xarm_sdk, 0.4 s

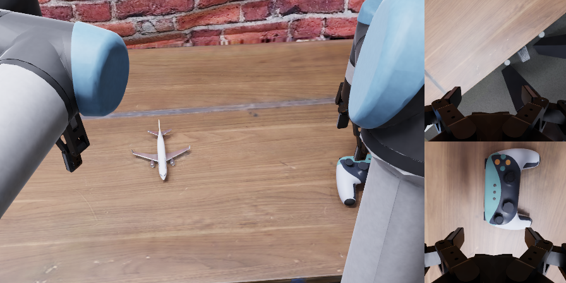R 523 -265 110, 1 0 -100, -99 -10 -1, 85. L 335 252 322, 0 -1 -100, -63 -78 1, 85. Camera -193 76 845, 71 -7 -70, -9 -100 0
right.set_servo_cartesian([522.7, -264.7, 110.1, -179.7, 0.0, -84.0])
right.set_gripper_position(849)
left.set_servo_cartesian([335.0, 251.9, 321.5, 179.6, -0.3, -39.2])
left.set_gripper_position(849)

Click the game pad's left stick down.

right.set_servo_cartesian([526.5, -262.1, 97.0, -180.1, 0.0, -85.5])
left.set_servo_cartesian([335.0, 252.0, 321.4, 179.6, -0.3, -39.2])
